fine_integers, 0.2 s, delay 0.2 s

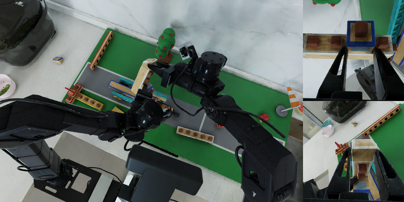R 427 99 276, 23 94 -24, 77 -33 -54, 31. L 359 120 203, 85 23 -48, -52 20 -83, 31. Camera 179 19 740, 27 10 -96, 35 -94 0
42729,9920,27563,-17701,-6843,-8529,3063,35863,11995,20333,-14491,15474,-5867,3069

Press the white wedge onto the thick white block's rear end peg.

42394,10103,26521,-17878,-6824,-8162,4904,35903,11902,20329,-14512,15452,-5900,0
